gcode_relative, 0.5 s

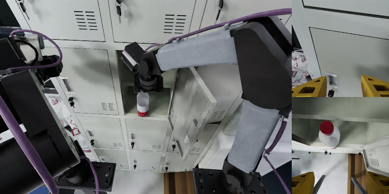R 320 32 86, 55 -2 -84, 4 -100 5, 56. L 308 387 201, 93 17 -32, 20 -98 8, 35. Camera -143 25 525, 68 3 -73, 6 -100 2

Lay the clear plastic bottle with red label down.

T1 G91 G1 X23.9 Y4.8 Z-50.2 A-2.3 B1.3 C-1.6 S56.3
